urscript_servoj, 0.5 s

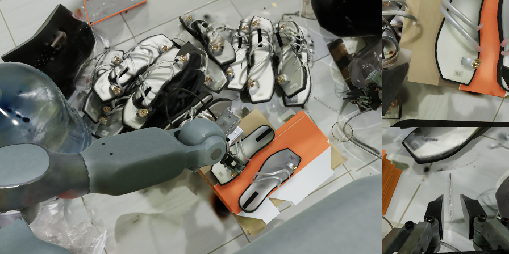R joints -45 13 -54 56 74 23 -33, 301 -603 113, 52 27 -81, 45 -89 -1, 21. L joints -12 -82 87 -94 -103 40 -27, 311 -151 188, 3 -29 -96, -94 -34 7, 100. Camera 121 60 1191, 29 -16 -94, -48 -88 0
servoj([-0.7826, 0.2200, -0.9397, 0.9768, 1.2923, 0.4021, -0.5821]) # right
rq_move(202) # right
servoj([-0.2043, -1.4346, 1.5203, -1.6443, -1.7972, 0.7036, -0.4670]) # left
rq_move(3) # left

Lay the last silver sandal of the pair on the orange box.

rq_move(199) # right
servoj([-0.2057, -1.4369, 1.5204, -1.6443, -1.7980, 0.7023, -0.4647]) # left
rq_move(0) # left
